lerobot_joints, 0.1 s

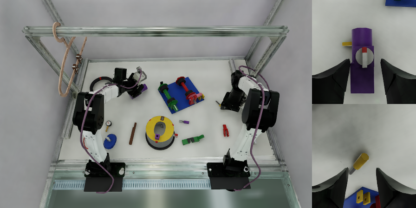R joints -11 111 77 -57 7 112, 356 -359 40, -5 -11 -99, -85 53 -1, 50. L joints -11 111 71 -4 27 38, 471 153 70, 53 -56 -64, -81 -55 -18, 54. Camera -167 16 969, 51 3 -86, -1 -100 -4
{"right_j1.pos": -10.6, "right_j2.pos": 111.2, "right_j3.pos": 76.7, "right_j4.pos": -57.0, "right_j5.pos": 6.7, "right_j6.pos": 111.8, "right_grip.pos": 55, "left_j1.pos": -10.9, "left_j2.pos": 111.4, "left_j3.pos": 71.0, "left_j4.pos": -3.9, "left_j5.pos": 26.7, "left_j6.pos": 37.7, "left_grip.pos": 60}

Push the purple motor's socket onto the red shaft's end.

{"right_j1.pos": -10.9, "right_j2.pos": 113.1, "right_j3.pos": 75.2, "right_j4.pos": -54.2, "right_j5.pos": 6.6, "right_j6.pos": 111.1, "right_grip.pos": 55, "left_j1.pos": -11.4, "left_j2.pos": 113.6, "left_j3.pos": 72.0, "left_j4.pos": -2.3, "left_j5.pos": 25.8, "left_j6.pos": 36.7, "left_grip.pos": 59}
